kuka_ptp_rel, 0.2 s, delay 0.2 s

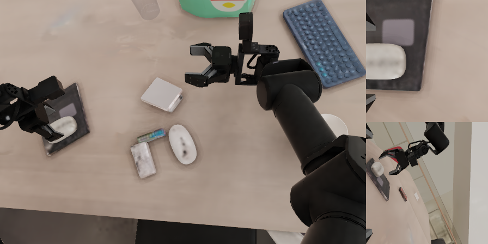R joints 144 -154 -130 -56 -59 0 74, 471 -48 146, 0 99 10, 90 4 -42, 107. L joints -64 74 -85 -122 47 74 -21, 318 352 64, -1 1 -100, -84 -55 0, 83. Camera 156 -196 717, 26 22 -94, 9 -98 -20

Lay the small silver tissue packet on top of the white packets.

L: PTP_REL {A1 -4.05, A2 0.58, A3 -2.55, A4 -1.12, A5 1.83, A6 0.85, A7 0.10}
L: GRIP(106.6)
